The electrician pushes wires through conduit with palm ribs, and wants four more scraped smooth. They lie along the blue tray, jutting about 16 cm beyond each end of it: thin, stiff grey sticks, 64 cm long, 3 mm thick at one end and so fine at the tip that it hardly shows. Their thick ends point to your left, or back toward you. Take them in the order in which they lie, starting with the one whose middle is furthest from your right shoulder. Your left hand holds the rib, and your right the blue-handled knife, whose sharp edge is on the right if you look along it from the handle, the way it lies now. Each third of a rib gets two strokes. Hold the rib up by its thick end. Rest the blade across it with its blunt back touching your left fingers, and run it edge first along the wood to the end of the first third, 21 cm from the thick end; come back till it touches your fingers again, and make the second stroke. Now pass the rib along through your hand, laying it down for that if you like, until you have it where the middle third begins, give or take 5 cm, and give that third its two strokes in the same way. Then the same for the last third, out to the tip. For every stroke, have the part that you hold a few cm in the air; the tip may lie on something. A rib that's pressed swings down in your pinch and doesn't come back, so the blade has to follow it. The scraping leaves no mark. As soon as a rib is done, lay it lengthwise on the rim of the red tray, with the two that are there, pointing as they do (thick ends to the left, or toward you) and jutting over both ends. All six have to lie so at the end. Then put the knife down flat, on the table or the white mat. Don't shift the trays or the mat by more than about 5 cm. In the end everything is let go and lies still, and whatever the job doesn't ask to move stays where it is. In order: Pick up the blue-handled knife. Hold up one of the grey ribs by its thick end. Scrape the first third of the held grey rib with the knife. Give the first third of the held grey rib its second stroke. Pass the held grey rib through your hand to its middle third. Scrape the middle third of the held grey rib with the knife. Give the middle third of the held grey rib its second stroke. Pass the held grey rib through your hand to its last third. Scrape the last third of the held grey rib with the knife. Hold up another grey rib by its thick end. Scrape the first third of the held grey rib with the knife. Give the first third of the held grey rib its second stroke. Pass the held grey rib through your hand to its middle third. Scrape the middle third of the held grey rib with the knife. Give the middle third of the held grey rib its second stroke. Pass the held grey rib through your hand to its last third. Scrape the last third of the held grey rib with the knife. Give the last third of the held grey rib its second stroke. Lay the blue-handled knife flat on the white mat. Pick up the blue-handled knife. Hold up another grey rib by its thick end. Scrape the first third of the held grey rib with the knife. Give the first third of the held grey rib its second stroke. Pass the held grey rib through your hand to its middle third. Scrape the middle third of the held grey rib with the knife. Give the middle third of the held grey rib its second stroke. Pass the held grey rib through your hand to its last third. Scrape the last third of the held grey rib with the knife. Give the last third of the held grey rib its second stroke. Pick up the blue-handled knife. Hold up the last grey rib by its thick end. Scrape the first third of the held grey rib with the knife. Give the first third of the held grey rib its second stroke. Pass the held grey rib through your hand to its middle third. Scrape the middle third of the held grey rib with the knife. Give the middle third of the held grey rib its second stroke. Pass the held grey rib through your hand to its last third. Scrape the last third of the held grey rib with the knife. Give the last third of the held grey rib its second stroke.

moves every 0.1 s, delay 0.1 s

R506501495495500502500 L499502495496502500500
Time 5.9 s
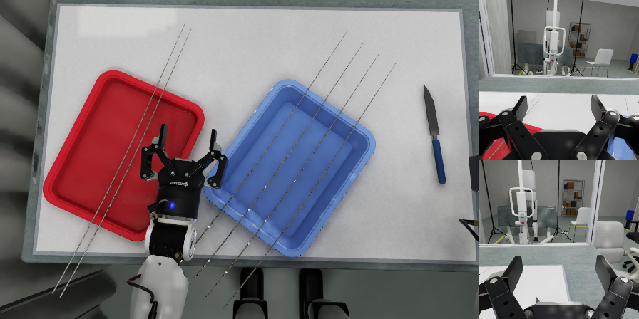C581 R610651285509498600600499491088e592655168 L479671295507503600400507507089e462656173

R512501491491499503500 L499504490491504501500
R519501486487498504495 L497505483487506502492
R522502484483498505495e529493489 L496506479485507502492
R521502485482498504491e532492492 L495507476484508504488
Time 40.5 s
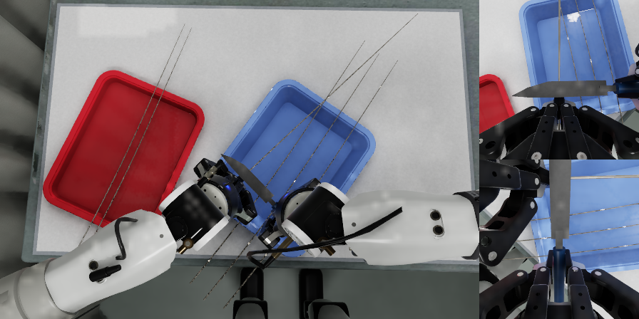C581 R513672250486599504572507569016e590612242 L501680264524591535431491572003e430627214

R525495525
R528496529
R529497529
R523497523
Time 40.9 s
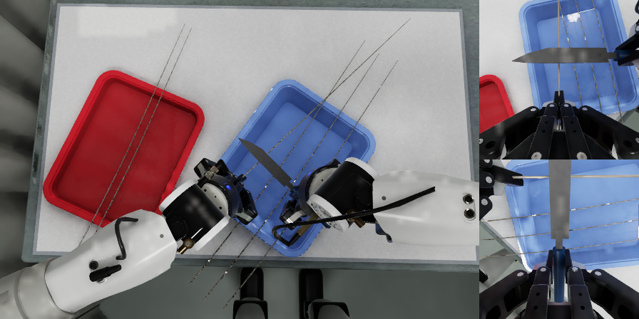C581 R522671258486599504571508570015e597610242 L501680264524590535431491572003e430627214

R523498523
R525498526
R525499525
R524499524500502500490e513499496
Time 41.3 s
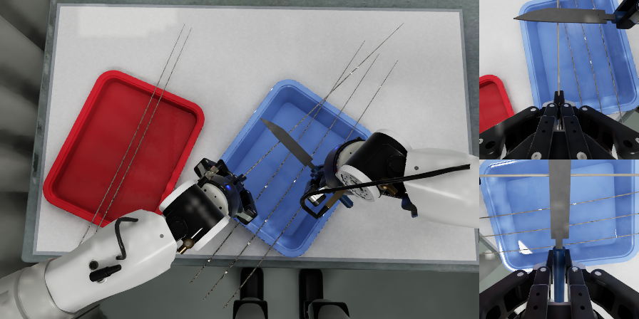C581 R531671266486599504571507570015e604608241 L501680264524590535431491572003e430627214

R526500526
R525501523499501501490
R525501523
R527501526
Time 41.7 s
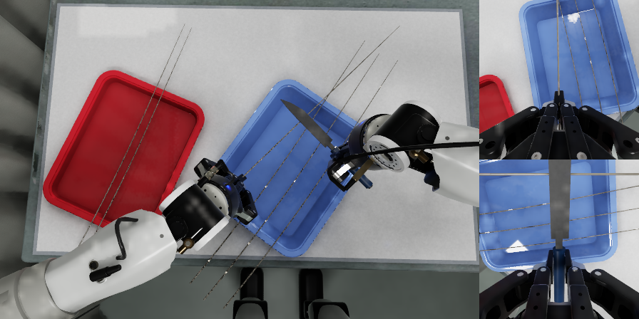C581 R541672276485599502571509570015e608607240 L501680264524590535431491572003e430627214

R518499518
R513499514500502501490
R513499514
R502493502
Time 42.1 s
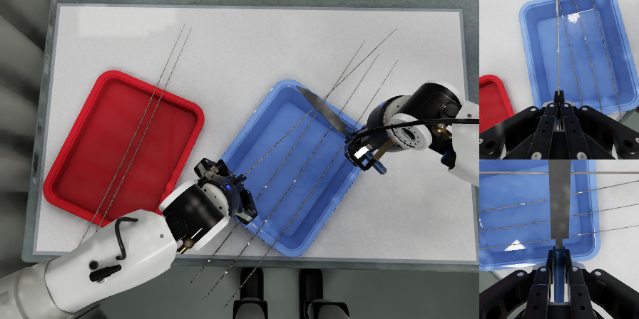C581 R547672281484599502571510569015e610606239 L501680264524590535431491572003e430627214

R487487488
R477490479
R474496477
R474500476
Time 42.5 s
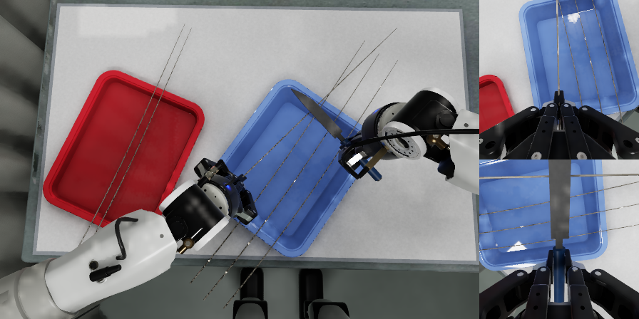C581 R541669277484599503572510568015e610606239 L501680264524590535431491572003e430627214

R483501483
R482502483e491510499
R478504479
R472505474
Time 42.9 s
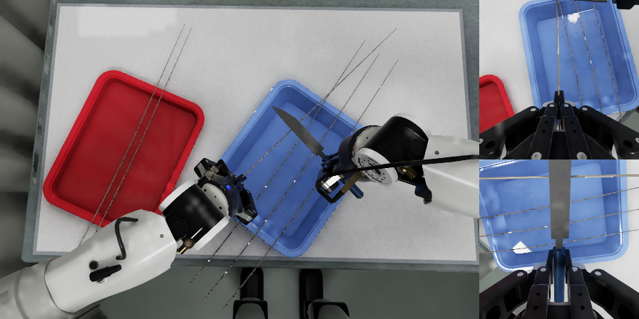C581 R533670269485599503572509568015e606609240 L501680264524590535431491572003e430627214

R482503483
R482504482
R480505481
R478505479
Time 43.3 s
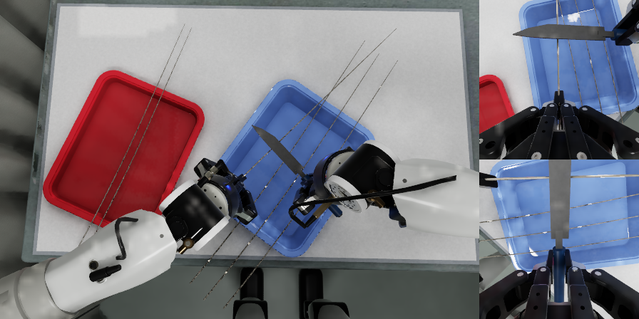C581 R524672261484599503572510568016e600612240 L501680264524590535431491572003e430627214

R483503484
R489502490
R491502492
R492502493
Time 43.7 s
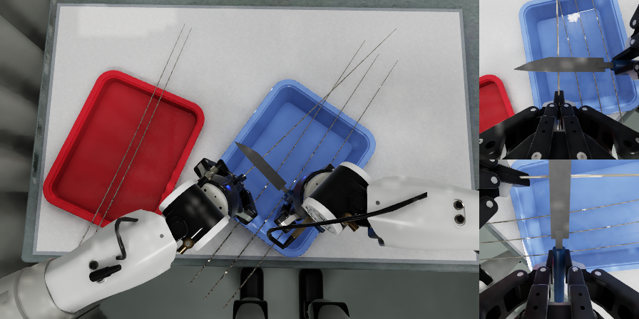C581 R518673255484599502572510569016e595615240 L501680264524590535431491572003e430627214

R492501493
R494501494
R495501495
R495501495
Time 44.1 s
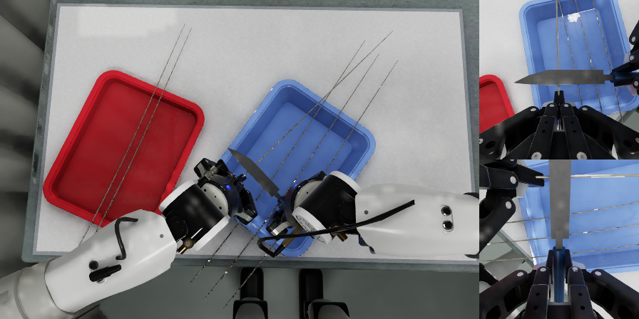C581 R514674252484599502572510569016e592616240 L501680264524590535431491572003e430627214

R495501496
R495501496
R497500497
hold
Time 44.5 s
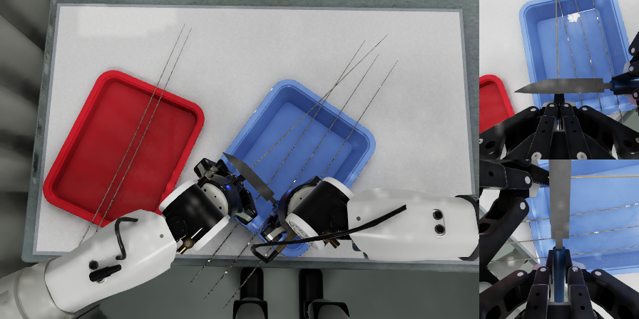C581 R513674250484599502572510569016e591616240 L501680264524590535431491572003e430627214

hold
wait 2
R505501504497499502490
R510501509494499505490
R519503518494501506490
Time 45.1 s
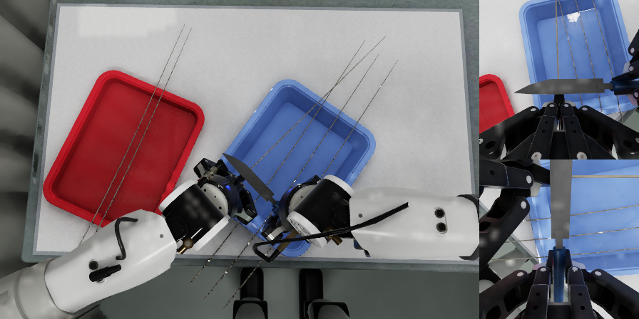C581 R513674250482598499570514570015e592617239 L501680264524591535431491572003e430627214

R525505525495502505490
R528507527496502504490
R529508528497501503490
R523507522497501502490
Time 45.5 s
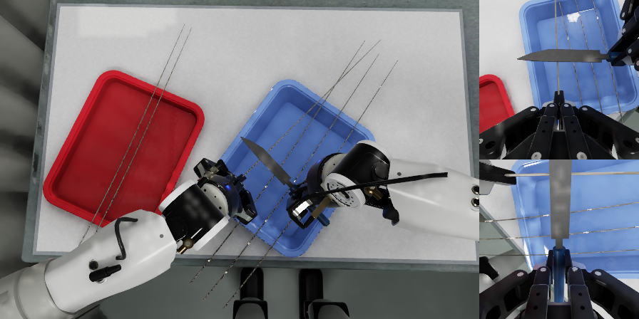C581 R522676259474596492568524569015e601617237 L501680264524591535431491572003e430627214

R522507522498502502490
R524508524498501503490
R523508522498502502490
R523509523498502502490
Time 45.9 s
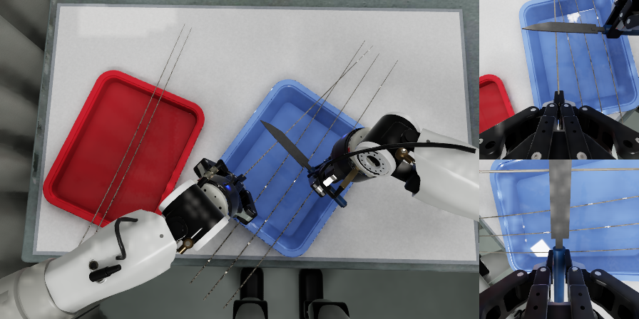C581 R531679267471595488567529568015e605617236 L501680264524591535431491572003e430627214

R525510524498501502490
R523509522498502501490
R522509522498501502490
R523510525
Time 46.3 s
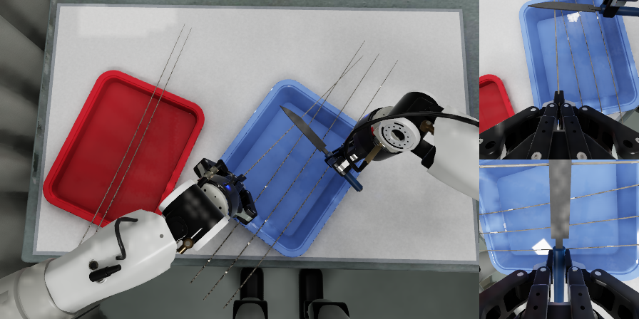C581 R541683276468593484566534567015e605616236 L501680264524591535431491572003e430627214

R515506517
R509503512499501501490
R510504513
R508490510
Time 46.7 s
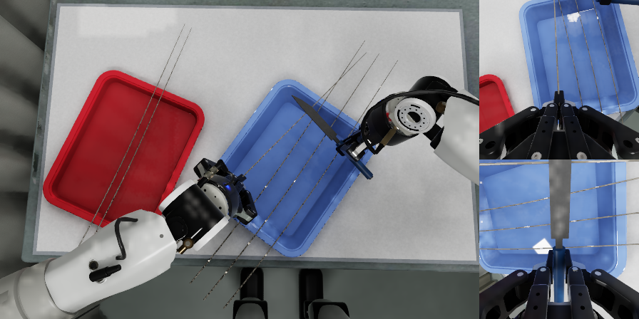C581 R547687281467593483565536567016e603616237 L501680264524591535431491572003e430627213

R501475503
R498465499502503499490e518493498 L496504494501499498500
R498464496502504498490e519493497 L492508489503497496500
R496467494502503499490 L487512485502496496500
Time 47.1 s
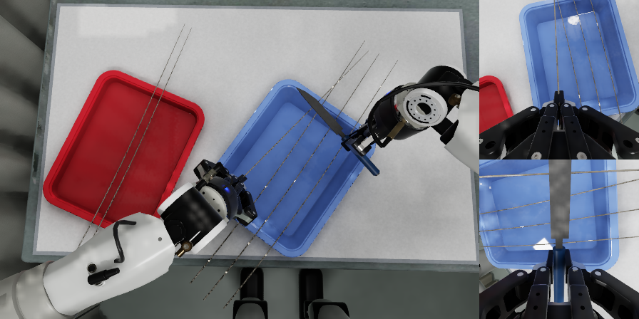C581 R546677281468593484567534565016e606613237 L501680264526589537430491571003e429628211

R495469491503504497490 L485517481503495495500
R491468488503505496490 L482521478505494494500
R491470487503504496490 L481524474504494494500
R489473485504505496490 L482525476503495496500
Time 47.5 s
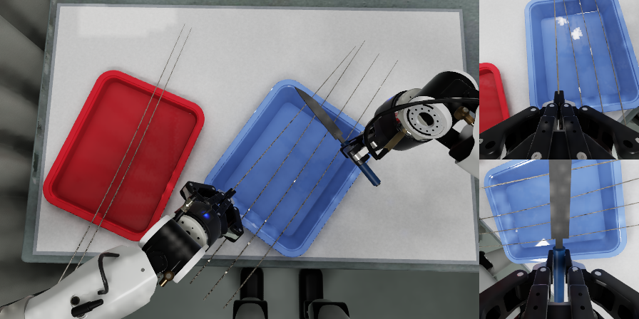C581 R541663275472595489573529562016e611609238 L496687257532582547424493564003e422628199

R487475482504507495490 L483526478503495496500
R487478482503506494490e498482508 L484526480502495496500
R487481483503505494490e494480510 L485529481501496498500
R486482483504505494490 L488531484501496498500
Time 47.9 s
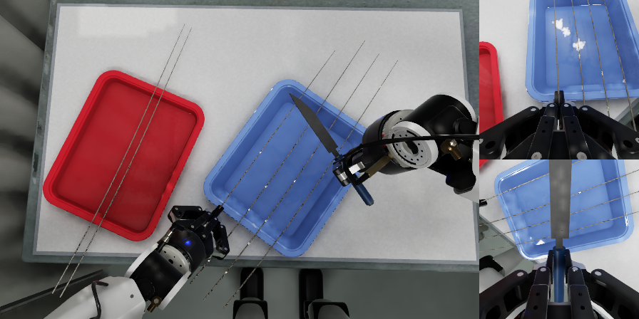C581 R536656268478597494580521556016e611605239 L491695251534578553420494560003e418628189

R491489490503503497490 L492530487
R497496498 L496526491
R501499502 L498518495
R501499502e502489503 L499512496
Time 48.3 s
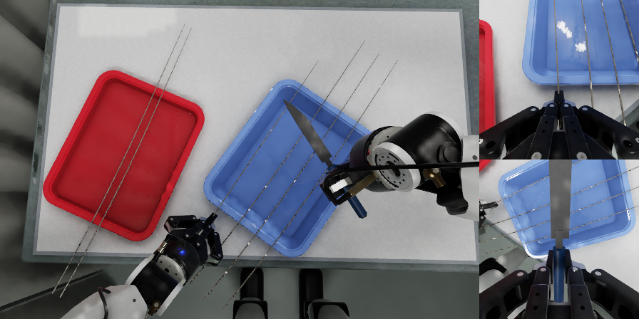C581 R533653265482598497583517554016e608602241 L488706248533577555418495557003e419630185

R501500502e502489503 L500507497499499500514
R503498504 L501503498499500500512
L500502498500500500508
L499502499
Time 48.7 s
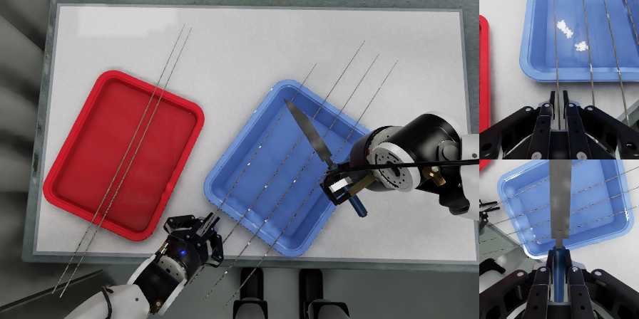C581 R533653265482598498583516554016e609600242 L488707248533577555418495557013e420631185

L499502498
L500501498
L503490502498500502500
L505479506496500503500
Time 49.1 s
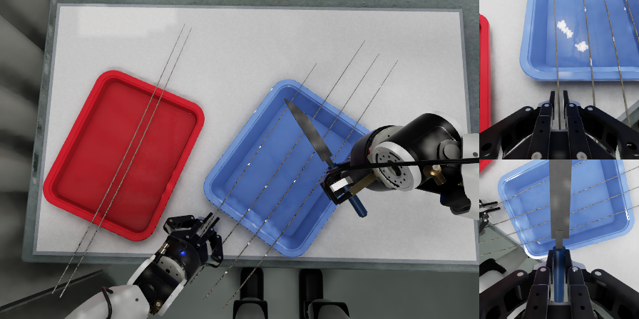C581 R533653265482598498583516554016e609600242 L488707247533578554418495557014e420631186

L512476519494500504509
L515481528492500507509
L517483527495500504506
L519488527494500505500e523511529
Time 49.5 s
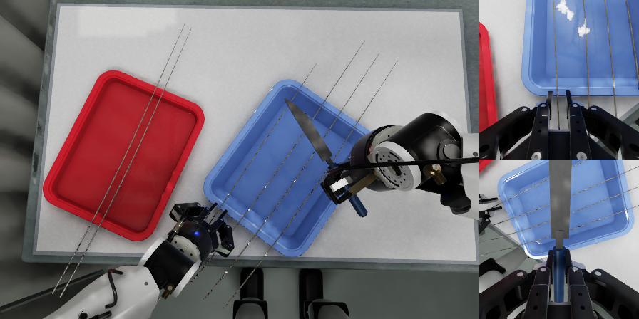C581 R533653265482598498583516554016e609599242 L492700253526586545418495558022e424632194

Re501492502 L519494529490500508500e530512537
Re501492502 L520492527494500504500
L518494527494500505500
L518499527490500507500
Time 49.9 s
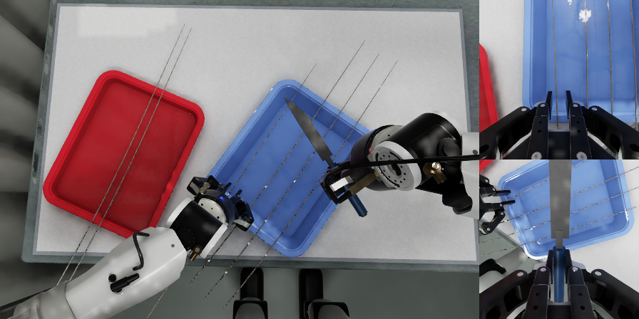C581 R533653265482598498583516554016e609598242 L498698261517593534419494558022e434636206

L519495526494501505500
L516497522495500504500
L514501519494500505500
L514500519495500504500
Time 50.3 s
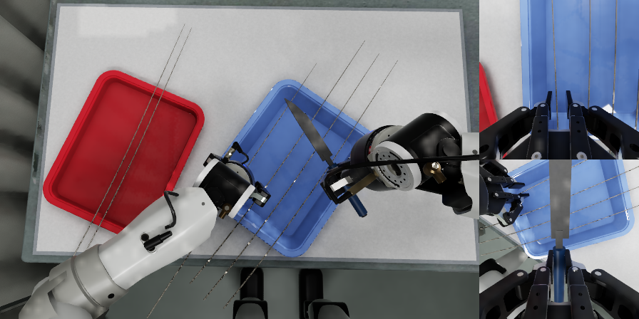C581 R533653265482598498583516554016e609598242 L504699270508597522419494559022e446635219

L512500515496500503500
L507500510497500502500
L506500508497500502500
L505501507498500502500
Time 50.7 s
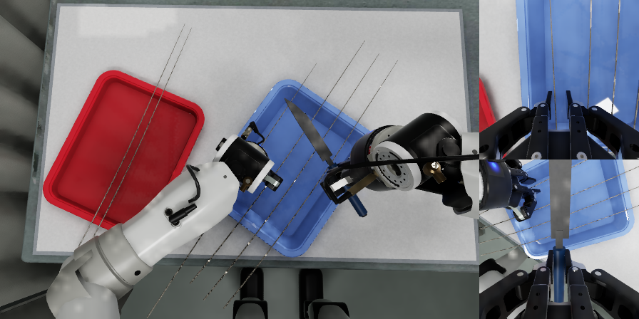C581 R533653265482598498583516554016e609597242 L507699274505598517419494559022e453634225

L506501507498501502500
L504502506
Re500495501 L504501506498500501500
Re500494501 L504502506498500502500e508492511
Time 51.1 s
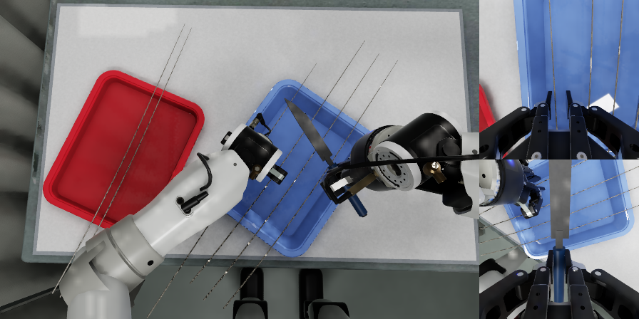C581 R533653265482598498583517553016e609597242 L508700276502599514420493559022e458633228

L504501505e507492510
L502499505
L501499502
hold
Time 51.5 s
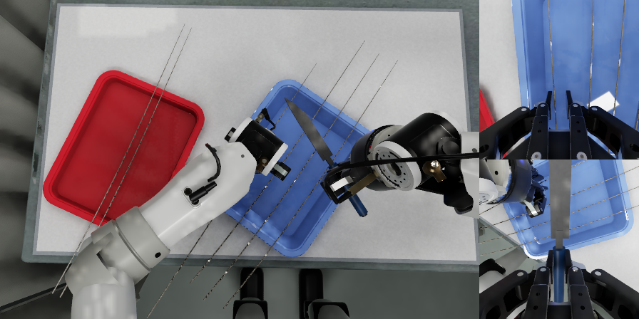C581 R533653265482598498583516554016e609596243 L510701277500599512420493560022e460631230

hold
hold
hold
L498505502499497500500
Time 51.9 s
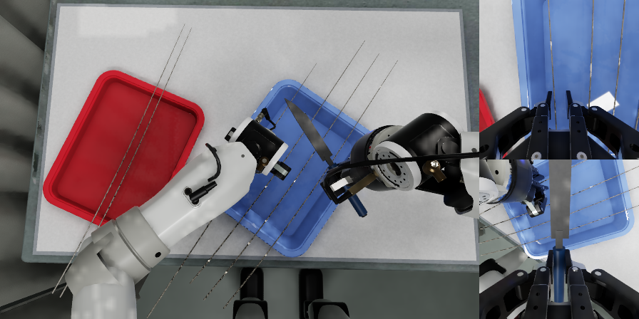C581 R533653265482598498583516553016e609596243 L510700277501599513420493560022e460631230

R500500500499500500490 L495510504499495500500
R500500500498499499490 L496514503500496500500
L498516501
R499500499 L499514499500499500496
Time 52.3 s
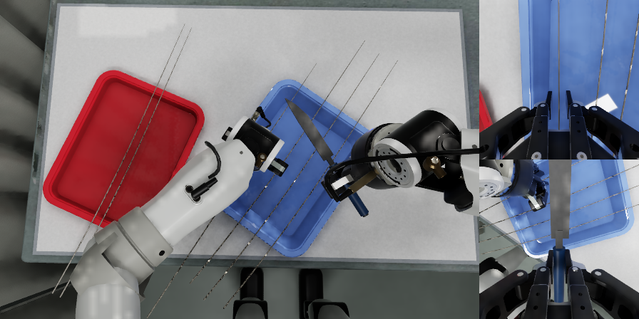C581 R533653265483598497583516554016e609596243 L508705279500599513417493556022e461632230

R500500499498500499490 L499510499
L500506498499500500479
L500503499499501500480
L500488498500502499491
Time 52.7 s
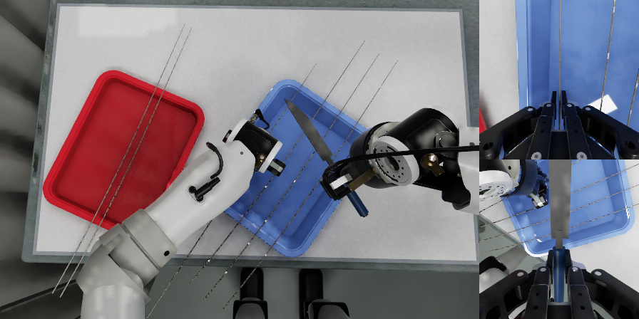C581 R533653265483598495583517553016e608595243 L508708279500599512417493555006e462633229

L500474497501502499500
L497465496504505498500
L496464494505509496500
Re498495502 L494469494504509496498
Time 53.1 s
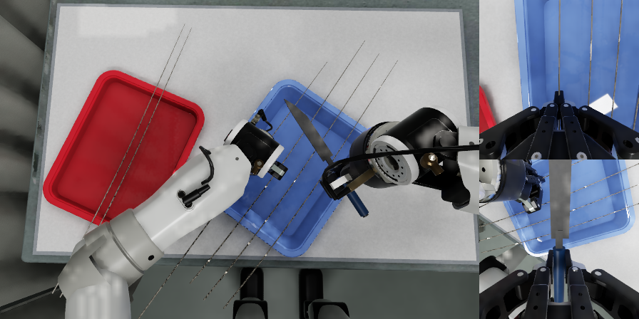C581 R533653265483598495583517553016e608595243 L509697277504599515421494561002e456631229

Re499494502 L493470492505511495498
L494468489506514493498
L493471488506515492498
L493474487506515492499
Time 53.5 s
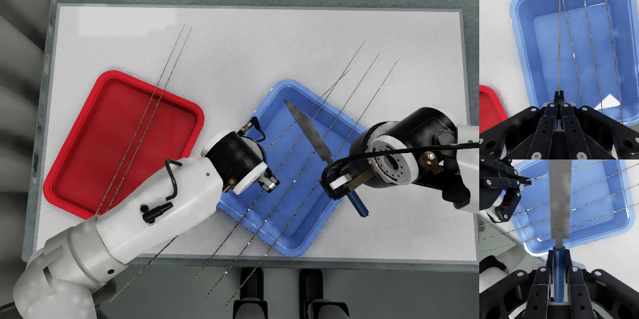C581 R533653265484599495583517554016e607594244 L508685273516597520433496574002e445627227

R490508493 L493481489505512494499e474487491
R480515487 L494485491503509495498e479489493
R475520481 L495492496502505498498
R477519482 L497497500
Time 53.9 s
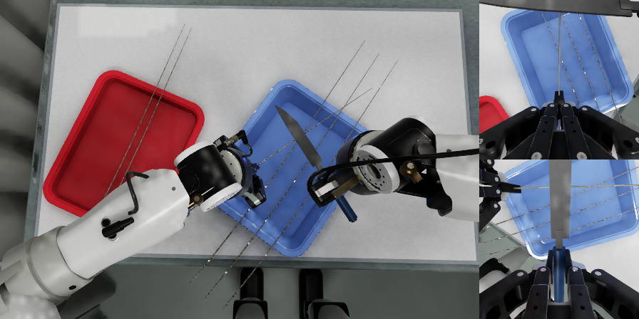C581 R528657262483599495583516553016e604597244 L507677269528594521446497584002e436623224

R480516484
R484513488
R490509492
R493508494
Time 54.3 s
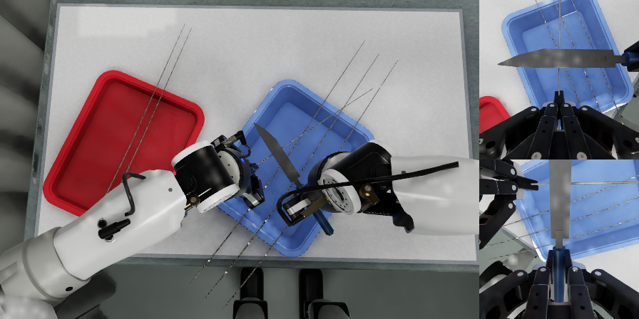C581 R521662257483598495583517553016e598602245 L507677269528593522446497584002e435623223

R493508495
R493508495
R494507495
R496506496
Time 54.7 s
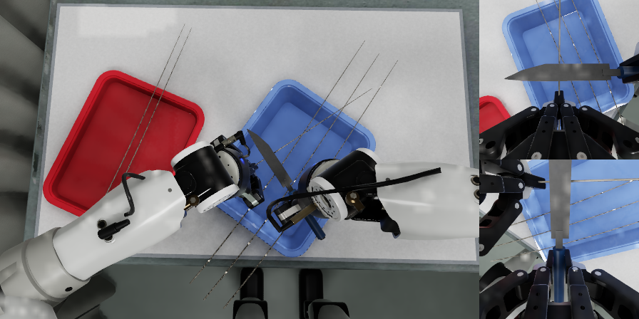C581 R518665255483598495583517553016e595604244 L506677269528593522446497584002e435623223

R496505496
R496505497
R496505497
R497504498
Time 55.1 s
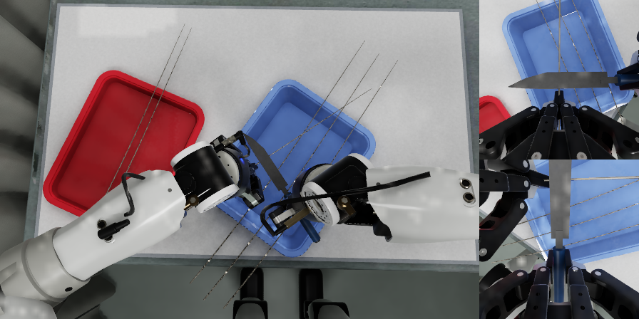C581 R516667254483598495583517553016e594605244 L506677269528593522446496584002e435623223

R499502499
hold
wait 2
R500501499499500499490
R500500499497499498490
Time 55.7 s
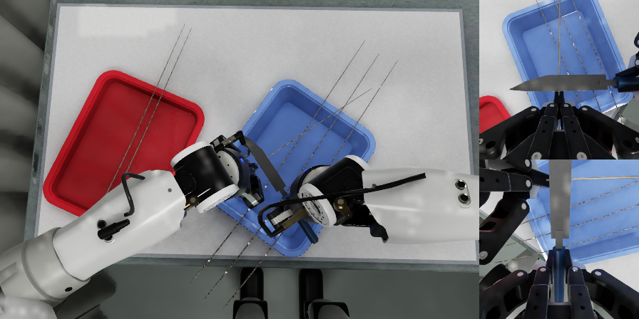C581 R516668254483598495583517553016e593606244 L506677269528593522446496584002e435623223

hold
hold
hold
hold
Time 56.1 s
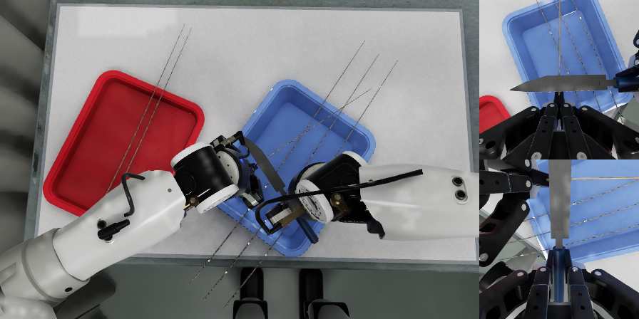C581 R516668254485599492583517554016e592605245 L506677269528593522446496584003e435623223

L502499502500500500509
L504498503
L506497503
L504498502
L502499501
hold
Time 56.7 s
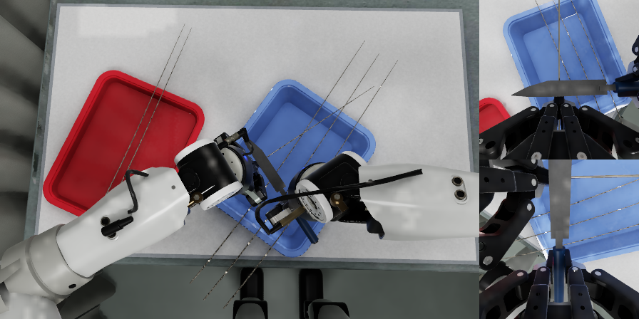C581 R516668254485599492583517554016e592605245 L508676270528593522446496584003e436623224

hold
R500501500
R499501499
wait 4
R507499504
R514498509
R524497516
R530496521
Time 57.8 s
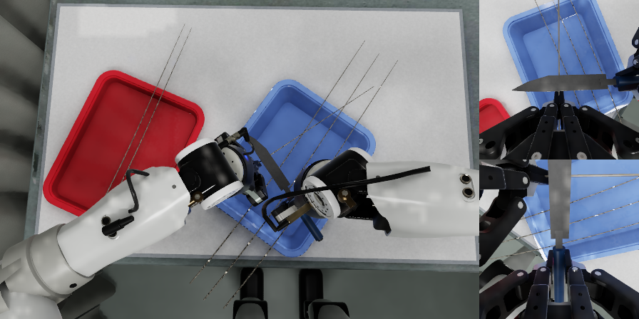C581 R520667256485598492582517555015e596604244 L508676270528593522446496584003e436623224

R524497518
R524498517
R528498519
R533498523
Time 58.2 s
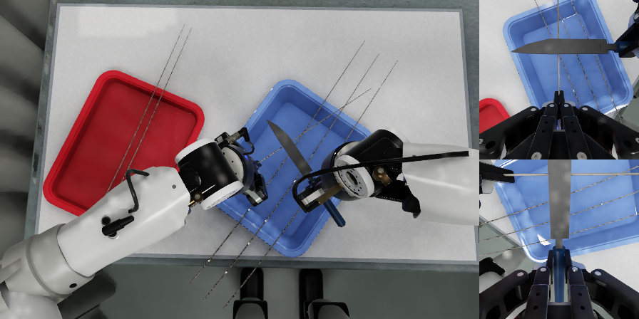C581 R529667261485599491582517555015e602602243 L508676270528593522446496584003e436623224

R532499522
R532500522
R532501522
R522500515
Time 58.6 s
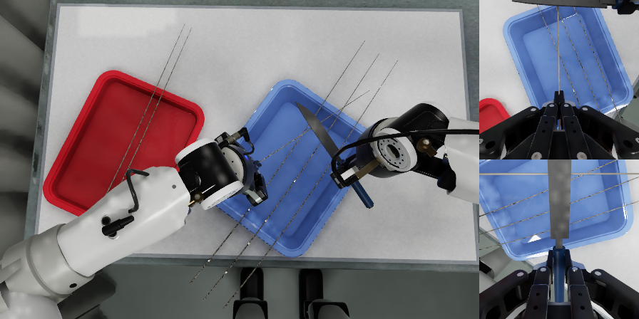C581 R543668270485598491582517554015e611600241 L508676270528593522446496584003e436623224

R522500515
R527502519e512503494
R534503523e513503493
R521502513
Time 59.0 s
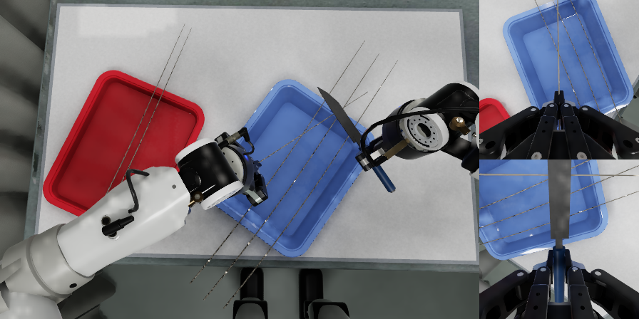C581 R552668276485599492582517555015e614600239 L508676270528593522446496584003e436623224

R521502513
R526503517
R526503517
R522501514
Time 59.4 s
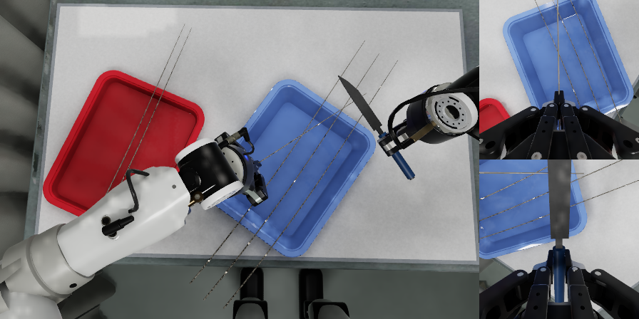C581 R562670283485599492582517554015e617600238 L508676270528593522446496584003e436623224

R520500513
R504493503
R485487491
R473489484
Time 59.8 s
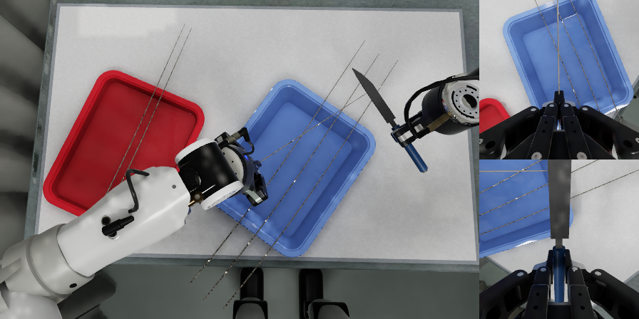C581 R563668283485599492583517553015e617599238 L508676270528593522446496584003e436623224

R471494483
R468496481
R479497488e495507501
R479500488e494508501
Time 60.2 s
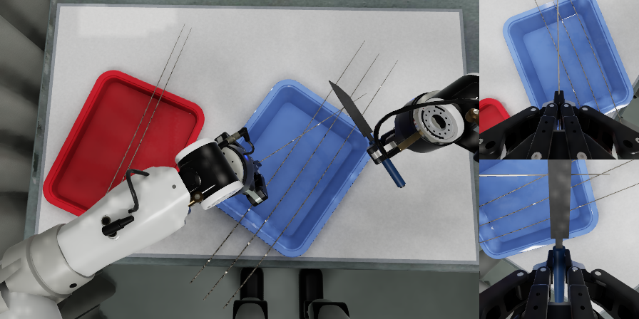C581 R553667277486599492583516554015e615600239 L508676270528593522446496584003e436623224

R474501483
R467501479
R479501487
R479502487
